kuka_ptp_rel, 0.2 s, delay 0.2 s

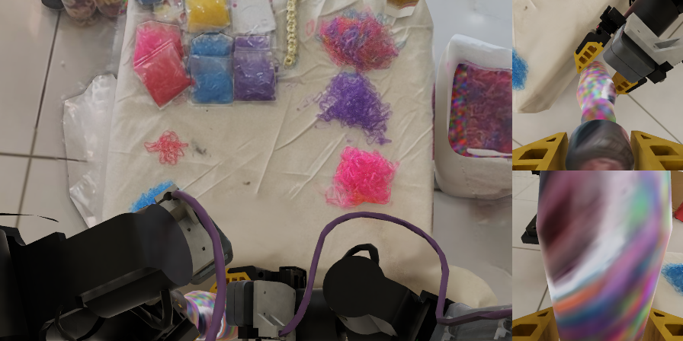R joints 66 100 18 61 -24 -13, 90 57 288, -2 95 -32, 100 5 8, 47. L joints -68 63 67 -72 1 -21, 81 97 429, 11 -35 -93, -74 -65 16, 39. Camera 1 3 1080, 31 3 -95, 6 -100 -1

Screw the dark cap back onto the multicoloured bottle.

R: GRIP(3.5)
L: PTP_REL {A1 -0.05, A2 1.14, A3 -0.24, A4 0.35, A5 -0.07, A6 0.00}
L: GRIP(0.0)
